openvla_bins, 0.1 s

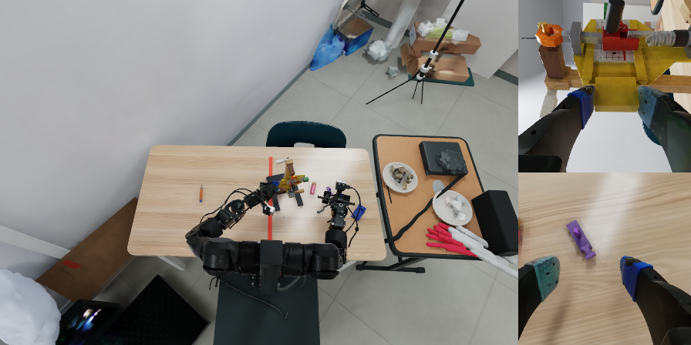R 365 105 1370, 17 -28 95, 97 20 -11, 49. L 81 54 1213, 85 -47 24, 2 48 87, 34. Camera 1328, 0 -46 -89

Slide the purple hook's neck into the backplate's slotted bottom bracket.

128 128 130 128 128 128 135 128 128 128 128 128 128 1
